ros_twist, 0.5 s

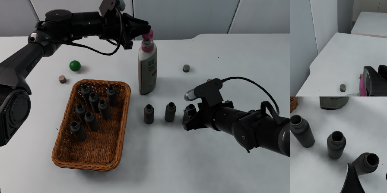R 336 -132 116, 62 32 -72, 46 -89 -1, 41. L 502 8 275, 33 -90 -27, -94 -34 0, 9. Camera 3 2 696, 55 1 -84, 0 -100 -1

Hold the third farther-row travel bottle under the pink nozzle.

right_twist: {linear: {x: 0.000, y: -0.003, z: 0.000}, angular: {x: 0.01, y: 0.00, z: 0.00}}
right_gripper: {position: 0.041}
left_twist: {linear: {x: 0.000, y: 0.000, z: 0.000}, angular: {x: 0.00, y: 0.00, z: 0.00}}
left_gripper: {position: 0.009}
